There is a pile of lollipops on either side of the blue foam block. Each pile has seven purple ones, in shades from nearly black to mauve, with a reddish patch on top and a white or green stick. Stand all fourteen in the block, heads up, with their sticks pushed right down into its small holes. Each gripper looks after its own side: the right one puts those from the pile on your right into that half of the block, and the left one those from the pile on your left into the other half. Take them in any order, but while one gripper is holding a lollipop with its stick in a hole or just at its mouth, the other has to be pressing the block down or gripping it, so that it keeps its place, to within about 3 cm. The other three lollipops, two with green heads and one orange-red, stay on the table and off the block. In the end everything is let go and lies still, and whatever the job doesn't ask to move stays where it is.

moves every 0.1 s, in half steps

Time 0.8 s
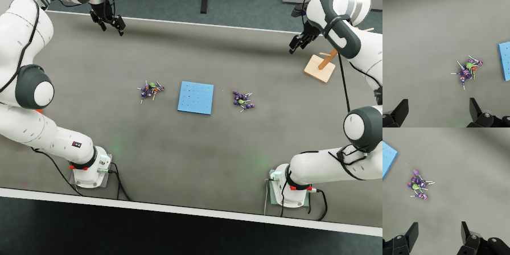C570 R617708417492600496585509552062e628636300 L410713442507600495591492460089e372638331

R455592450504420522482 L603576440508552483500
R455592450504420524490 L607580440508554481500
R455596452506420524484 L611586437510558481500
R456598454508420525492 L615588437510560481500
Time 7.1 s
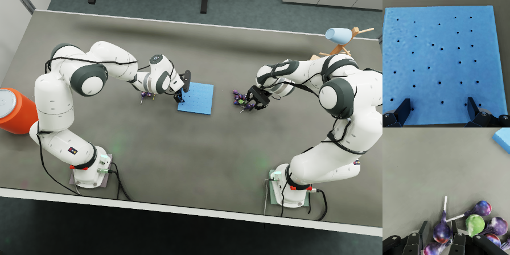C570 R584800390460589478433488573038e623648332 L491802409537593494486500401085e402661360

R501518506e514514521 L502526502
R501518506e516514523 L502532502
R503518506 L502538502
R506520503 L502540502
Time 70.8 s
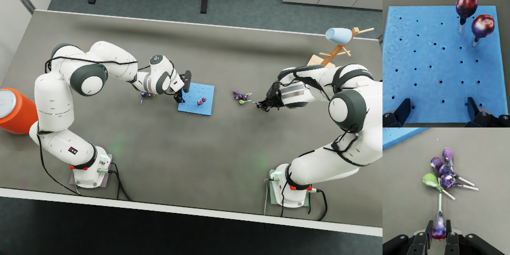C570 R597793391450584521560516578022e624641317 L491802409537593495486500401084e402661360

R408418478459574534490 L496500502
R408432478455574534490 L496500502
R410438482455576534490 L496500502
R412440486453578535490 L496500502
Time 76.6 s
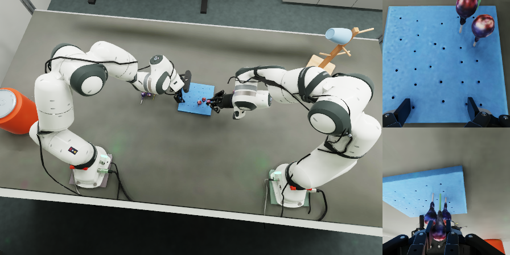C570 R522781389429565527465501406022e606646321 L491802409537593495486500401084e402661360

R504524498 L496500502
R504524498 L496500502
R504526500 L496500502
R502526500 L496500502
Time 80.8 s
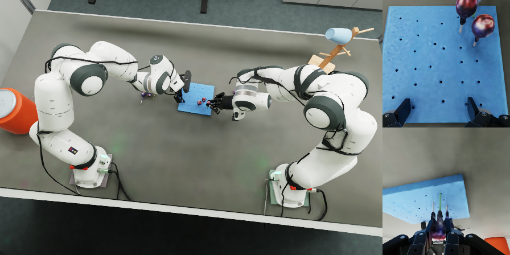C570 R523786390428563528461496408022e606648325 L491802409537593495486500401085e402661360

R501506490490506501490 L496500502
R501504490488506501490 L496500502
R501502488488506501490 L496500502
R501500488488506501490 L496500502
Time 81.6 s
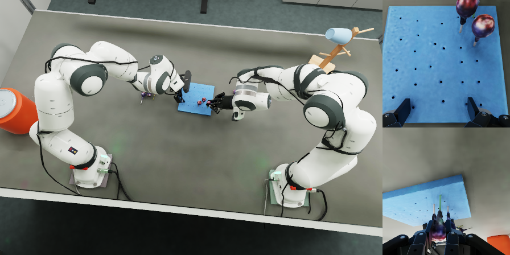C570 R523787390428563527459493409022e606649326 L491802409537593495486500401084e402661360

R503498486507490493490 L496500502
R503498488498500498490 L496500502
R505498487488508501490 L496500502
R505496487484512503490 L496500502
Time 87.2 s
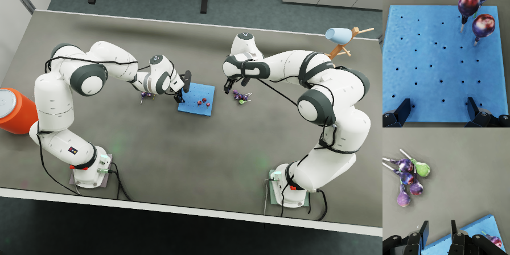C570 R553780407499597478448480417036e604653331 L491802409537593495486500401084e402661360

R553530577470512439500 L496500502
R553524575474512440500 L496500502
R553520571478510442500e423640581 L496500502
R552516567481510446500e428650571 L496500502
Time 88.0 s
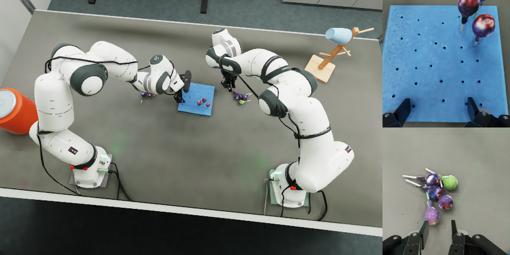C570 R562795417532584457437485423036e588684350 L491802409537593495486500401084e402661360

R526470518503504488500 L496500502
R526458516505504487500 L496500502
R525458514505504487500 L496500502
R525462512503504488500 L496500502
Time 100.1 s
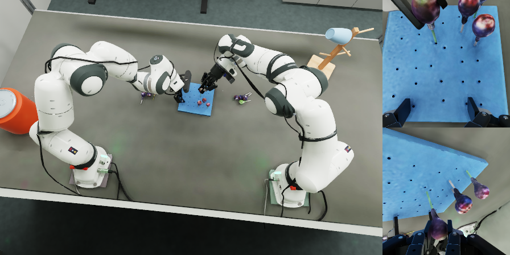C570 R512781406439561449534463414026e590675346 L491802409537593495486500401084e402661360

R502522500 L496500502
R502522500 L496500502
R502520500 L496500502
R502518502 L496500502
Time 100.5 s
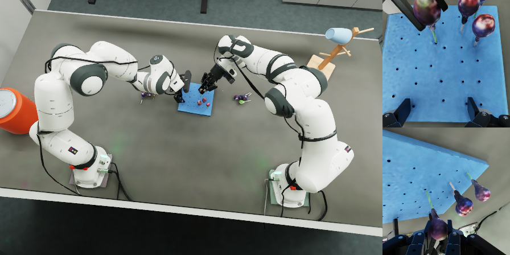C570 R513782406439561449534463414026e590675347 L491802409537593495486500401084e402661360

R502514502 L496500502
R500512502 L496500502
R500510502 L496500502
R498508502 L496500502
R498508502 L496500502
R498508502 L496500502
R500508502 L496500502
R500508502 L496500502
R500508502 L496500502
R498506504 L496500502
R498506504 L496500502
R498506504 L496500502
R498506504 L496500502
R498506504 L496500502
R498506504 L496500502
R498506504 L496500502
R498506502 L496500502
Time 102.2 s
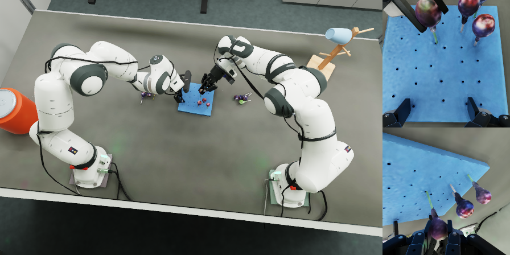C570 R513783406439561449534463414026e590676347 L491802409537593495486500401084e402661360

R500506502 L496500502
R500506502 L496500502
R500506502 L496500502
R502506502502498502490 L496500502
R502506504504496502490 L496500502
R502506504506494503490 L496500502
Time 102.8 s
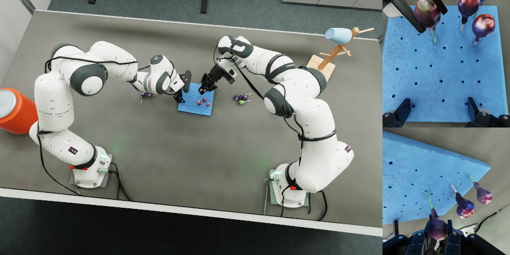C570 R513783406439561449536464414026e590676347 L491802409537593495486500401084e402661360

R502506504506494503490 L496500502
R502506504506494503490 L496500502
R502506504506494503490 L496500502
R502506504500500500490 L496500502
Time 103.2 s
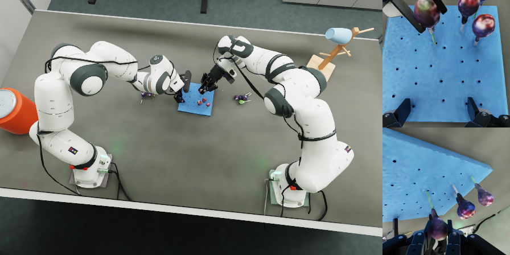C570 R513783406439561449538467414026e590676347 L491802409537593495486500401084e402661360

R502506504495506494490 L496500502
R504506504489510491490 L496500502
R504506504485514487490 L496500502
R504506502491508493490 L496500502
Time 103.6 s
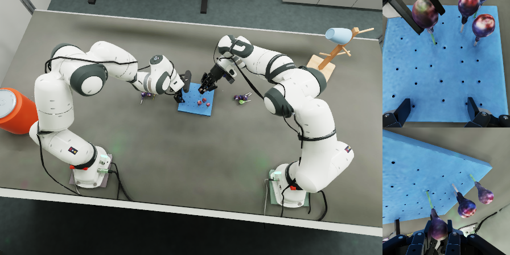C570 R512783407438560450535463414026e590676347 L491802409537593495486500401084e402661360

R506506499500500498490 L496500502
R506506499506492503490 L496500502
R506506499511488507490 L496500502
R506506499504494502490 L496500502
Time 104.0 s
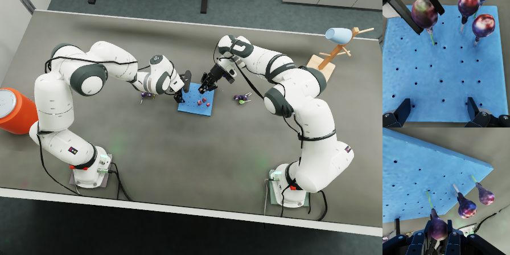C570 R513783407438560450537466414026e590676347 L491802409537593495486500401084e402661360

R506506499497502494490 L496500502
R506506499491508491490 L496500502
R506506499487512487490 L496500502
R506506499489512487490 L496500502
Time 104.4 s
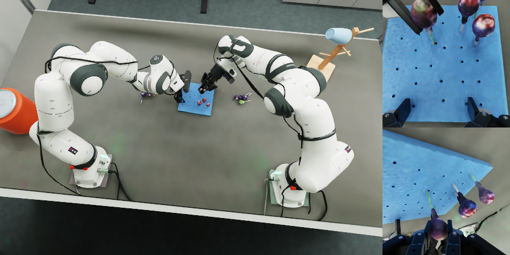C570 R513783407438560450535463414026e590677347 L491802409537593495486500401084e402661360

R506506497491508491490 L496500502
R506506497493504493490 L496500502
R508506497495504494490 L496500502
R508506497495504494490 L496500502
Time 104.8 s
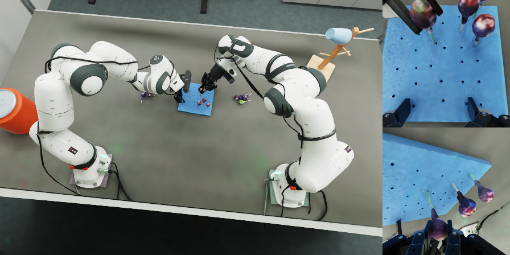C570 R512783407438560450533462414026e590677347 L491802409537593495486500401084e402661360

R508506497495502494490 L496500502
R508506497495502494490 L496500502
R508506497495502494490 L496500502
R508506497495502494490 L496500502
R508506497495502494490 L496500502
R508506497497502494490 L496500502
R508506495 L496500502
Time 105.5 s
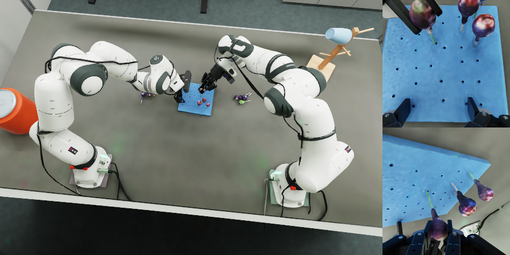C570 R512783407438560450531460414026e590677347 L491802409537593495486500401084e402661360

R508506495 L496500502
R508506495 L496500502
R508506495498500496490 L496500502
R505506493495502494490 L496500502
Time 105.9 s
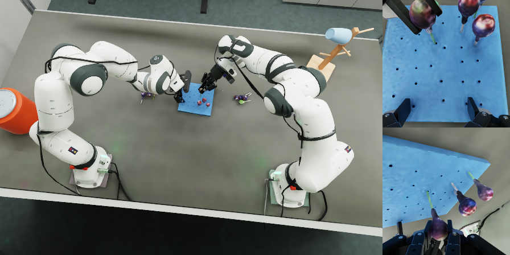C570 R512783407438560450530459414026e590677347 L491802409537593495486500401084e402661360

R505506493495504492490 L496500502
R505506493493504493490 L496500502
R505506493493506493490 L496500502
R505506493493506493490 L496500502
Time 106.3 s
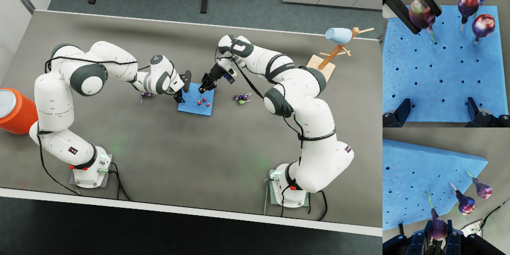C570 R513783407438560450526456414026e590677347 L491802409537593495486500401084e402661360

R505506491500498498490 L496500502
R505506491506492501490 L496500502
R505506491511488507490 L496500502
R503506492515484511490 L496500502
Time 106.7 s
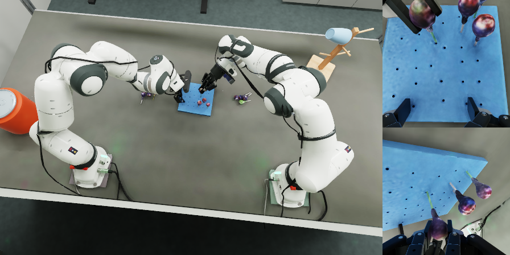C570 R513783407438560450528457414026e590677347 L491802409537593495486500401084e402661360

R503506492509490505490 L496500502
R503506494502498498490 L496500502
R503506494495504492490 L496500502
R503506494491508489490 L496500502
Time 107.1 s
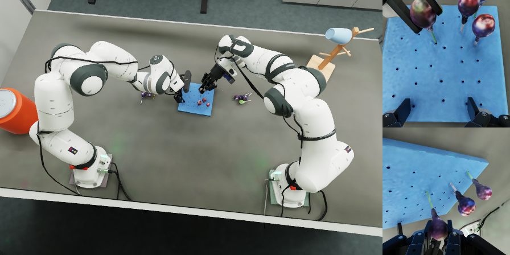C570 R513783407438560449528457414026e590677348 L491802409537593495486500401084e402661360

R503506494497502494490 L496500502
R501506494504496500490 L496500502
R501506494511488505490 L496500502
R501506494515484509490 L496500502
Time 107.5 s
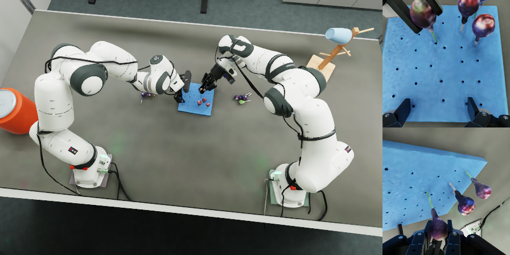C570 R513783407438560449528456414026e590677348 L491802409537593495486500401084e402661360

R501506494515486509490 L496500502
R501506494511490505490 L496500502
R502506496508492503490 L496500502
R502506496506494501490 L496500502
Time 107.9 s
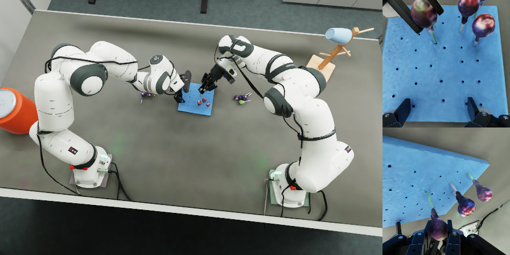C570 R513783407438560449532460414026e590677348 L491802409537593495486500401084e402661360

R502506496506494501490 L496500502
R502506496506494501490 L496500502
R502506496506494501490 L496500502
R502506496506494501490 L496500502
R502506496508494501490 L496500502
R499506494508494501490 L496500502
R499506494508492503490 L496500502
R499506494510492503490 L496500502
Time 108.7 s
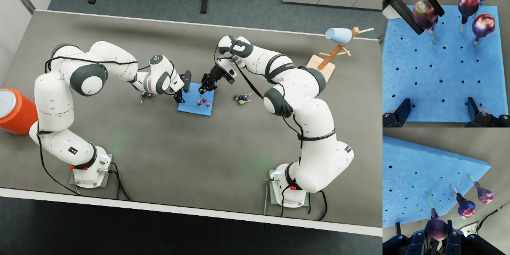C570 R513784407438560449533461414026e590677348 L491802409537593495486500401084e402661360

R500500496510492503490 L496500502
R500494496510492503490 L496500502
R498490498504498500490 L496500502
R498488498500502496490 L496500502
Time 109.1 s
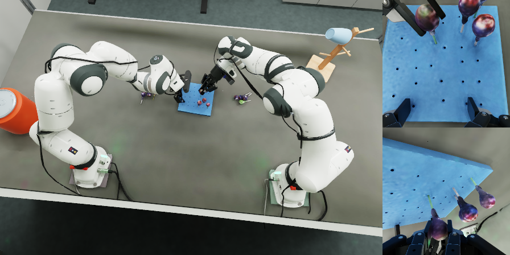C570 R513786406438560449534462414026e590678348 L491802409537593495486500401084e402661360

R498488496495508492490 L496500502
R498488496491512489490 L496500502
R498488496497504494490 L496500502
R499488494504496502490 L496500502
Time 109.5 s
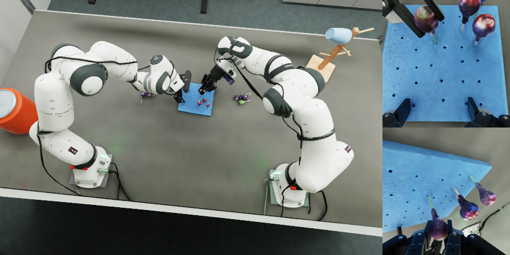C570 R513786407438560449530459414026e590678348 L491802409537593495486500401084e402661360

R499488494511490507490 L496500502
R499488494515486511490 L496500502
R499486494509492505490 L496500502
R499486494502500498490 L496500502
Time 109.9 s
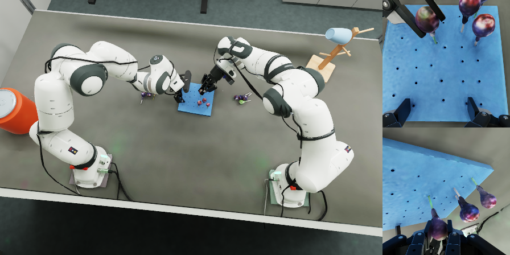C570 R513786407439560449533461414026e590678348 L491802409537593495486500401084e402661360

R498486496495506494490 L496500502
R498486496491510491490 L496500502
R498484496493508493490 L496500502
R497486494495504494490 L496500502
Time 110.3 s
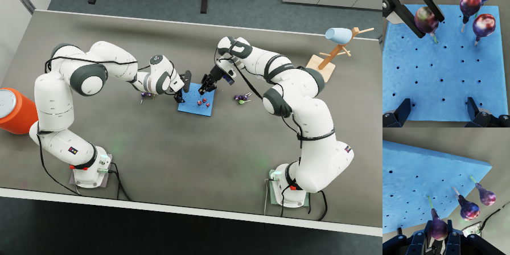C570 R513786407439560449529457414026e590678348 L491802409537593495486500401084e402661360

R499486494 L496500502
R499486494 L496500502
R499486494 L496500502
R499486494 L496500502
R499486494 L496500502
R499486494 L496500502
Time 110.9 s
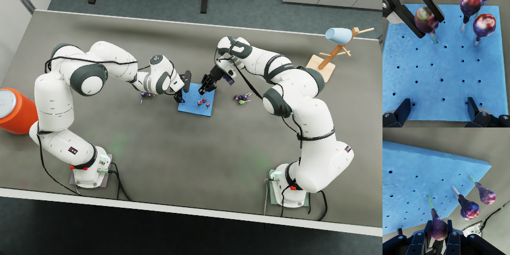C570 R513786407439561449528457414026e590678348 L491802409537593495486500401084e402661360

R499486494 L496500502
R499486494 L496500502
R499486494 L496500502
R501488494 L496500502
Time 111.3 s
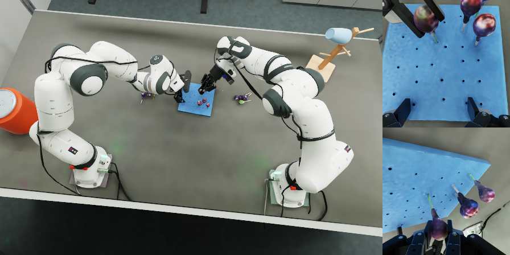C570 R512785407439561449528457414026e589677347 L491802409537593495486500401084e402661360

R501498494505496506490 L496500502
R501508494509492507490 L496500502
R501518494513488511490 L496500502
R502518496511488511490 L496500502
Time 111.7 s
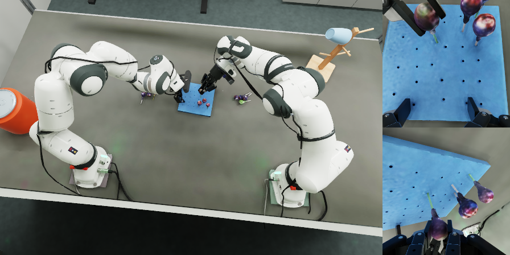C570 R512785406439561449531459414026e589677347 L491802409537593495486500401084e402661360

R500520498509492507490 L496500502
R498522498507494505490 L496500502
R498520500505496506490 L496500502
R498520500504496504490 L496500502
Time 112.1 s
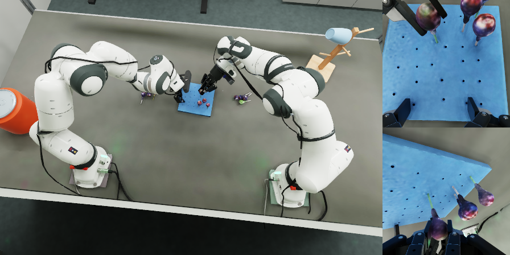C570 R513785406439561449533461414026e589677347 L491802409537593495486500401084e402661360

R498520500 L496500502
R498520500 L496500502
R498520500 L496500502
R498520500 L496500502
R496520500 L496500502
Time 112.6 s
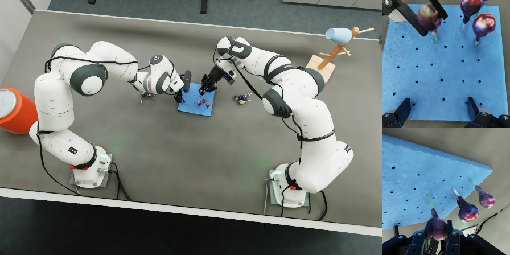C570 R513786406440561449534462414026e589677347 L491802409537593495486500401085e402661360

R496516502 L496500502
R494510503 L496500502
R494506503 L496500502
R494506503 L496500502
R494506503 L496500502
R494506503 L496500502
R494506503 L496500502
R494506503 L496500502
R494506503 L496500502
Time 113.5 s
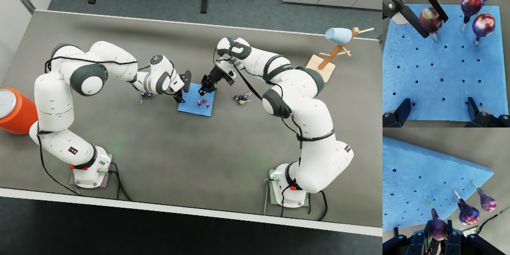C570 R513787406440561449535463414026e589678347 L491802409537593495486500401085e402661360

R496502502500502502514 L496500502
R496500502500502502508 L496500502
R505482508500502502508 L496500502
R515466513 L496500502
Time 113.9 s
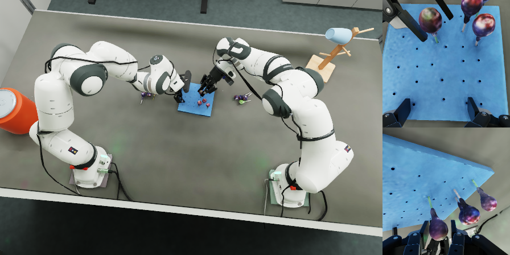C570 R512787405440561449535463414035e589677347 L491802409537593495486500401085e402661360

R536442523501502494500 L496500502
R555420531501502486500 L496500502
R579422525502506460500 L496500502
R594430517504510435500 L496500502
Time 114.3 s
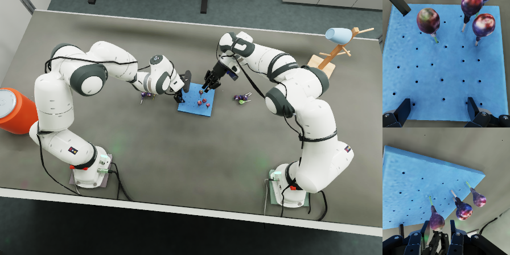C570 R520781409447568450531461413034e590674345 L491802409537593495486500401085e402661360

R599450505506516419500 L496500502
R594466493510518413500 L496500502
R593484487514520412500 L496500502
R595498489518522412500 L496500502
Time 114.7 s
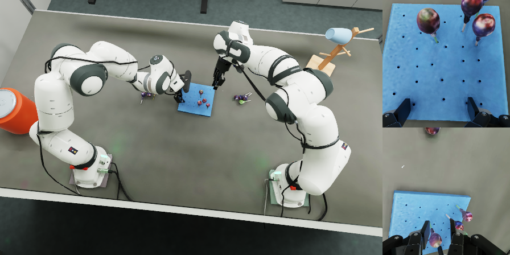C570 R534777410479588457507457410034e587667337 L491802409537593495486500401085e402661360

R602510493522524414500 L496500502
R604516496526526413500 L496500502
R606524498530526415500 L496500502
R604530500532524415500e448516457 L496500502
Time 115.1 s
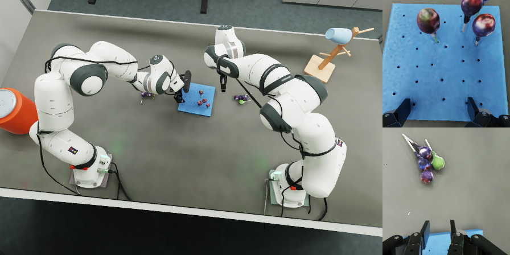C570 R548780408517593468482471406034e580667330 L491802409537593495486500401085e402661360

R603542504535522418500e442530463 L496500502
R601550507535522422500 L496500502
R585552508529516445500 L496500502
R567550508521512464500 L496500502
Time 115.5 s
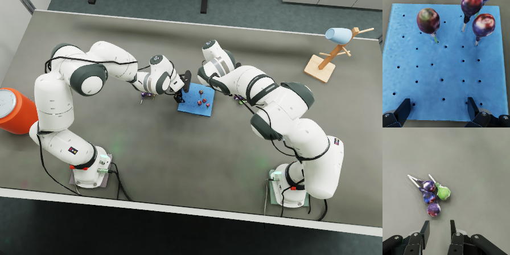C570 R560788407546586478468493405034e573671326 L491802409537593495486500401085e402661360

R545528510514508481500 L496500502
R533506511509506491500 L496500502
R521488512508506495500 L496500502
R515480511506506497500 L496500502
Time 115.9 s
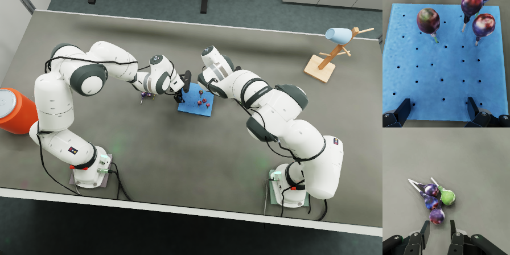C570 R563793407550584480467497406034e570675325 L491802409537593495486500401085e402661360

R513480509506504497500 L496500502
R511482507506504497500 L496500502
R511482507506504497500 L496500502
R511482507506504497500 L496500502
R516496504506504497500 L496500502
R520510502506502497500 L496500502
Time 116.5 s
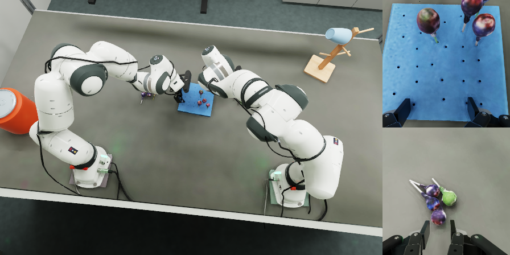C570 R564793408550584480467498406034e570675325 L491802409537593495486500401085e402661360

R524524500 L496500502
R526532496 L496500502
R522526496 L496500502
R520524496 L496500502
